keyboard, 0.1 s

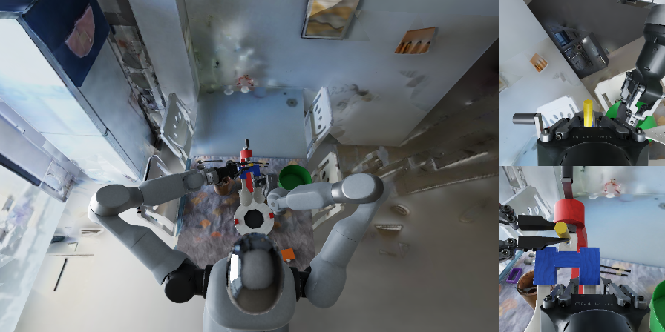R 66 1157 616, -25 63 73, 96 10 25, 33. L 32 1072 625, 87 25 43, 24 54 -80, 14. Camera 1425, 2 87 50, 100 -2 0

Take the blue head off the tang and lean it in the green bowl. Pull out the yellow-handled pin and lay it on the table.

R> x33 L> r3 s2 x14
